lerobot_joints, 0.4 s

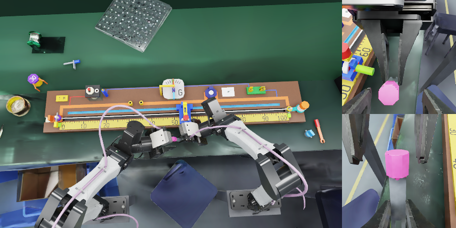R joints 27 103 57 -24 -57 -61, 248 -25 110, -21 83 -52, 98 20 -8, 13. L joints -34 83 36 8 41 21, 236 18 147, 13 -88 -47, -98 -19 9, 46. Camera 81 24 1084, 27 -1 -96, -5 -100 0
{"right_j1.pos": 26.8, "right_j2.pos": 103.1, "right_j3.pos": 57.2, "right_j4.pos": -24.3, "right_j5.pos": -56.6, "right_j6.pos": -61.0, "right_grip.pos": 15, "left_j1.pos": -34.0, "left_j2.pos": 82.6, "left_j3.pos": 36.4, "left_j4.pos": 8.3, "left_j5.pos": 40.9, "left_j6.pos": 21.3, "left_grip.pos": 51}

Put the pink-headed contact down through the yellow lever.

{"right_j1.pos": 26.8, "right_j2.pos": 103.1, "right_j3.pos": 57.2, "right_j4.pos": -24.3, "right_j5.pos": -56.3, "right_j6.pos": -61.0, "right_grip.pos": 0, "left_j1.pos": -34.0, "left_j2.pos": 83.9, "left_j3.pos": 36.9, "left_j4.pos": 10.1, "left_j5.pos": 40.2, "left_j6.pos": 20.7, "left_grip.pos": 52}
